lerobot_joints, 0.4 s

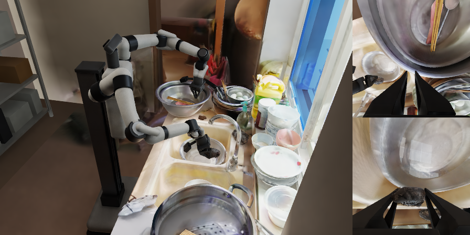R joints -35 43 -47 -101 -88 -44 -45, 496 -124 119, 42 6 -90, -13 99 1, 59. L joints -76 47 -67 -84 -47 -80 -47, 409 188 292, -4 2 -100, 35 94 0, 16. Camera 444 -1289 1143, -9 82 -56, 99 11 0
{"right_j1.pos": -34.8, "right_j2.pos": 42.8, "right_j3.pos": -47.2, "right_j4.pos": -100.9, "right_j5.pos": -88.4, "right_j6.pos": -43.5, "right_j7.pos": -45.3, "right_grip.pos": 65, "left_j1.pos": -75.9, "left_j2.pos": 46.8, "left_j3.pos": -66.5, "left_j4.pos": -84.4, "left_j5.pos": -46.8, "left_j6.pos": -80.1, "left_j7.pos": -47.2, "left_grip.pos": 18}

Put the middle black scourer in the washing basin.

{"right_j1.pos": -35.2, "right_j2.pos": 30.9, "right_j3.pos": -47.5, "right_j4.pos": -84.2, "right_j5.pos": -85.8, "right_j6.pos": -53.5, "right_j7.pos": -47.1, "right_grip.pos": 20, "left_j1.pos": -75.9, "left_j2.pos": 46.8, "left_j3.pos": -66.5, "left_j4.pos": -84.4, "left_j5.pos": -46.8, "left_j6.pos": -80.1, "left_j7.pos": -47.2, "left_grip.pos": 20}
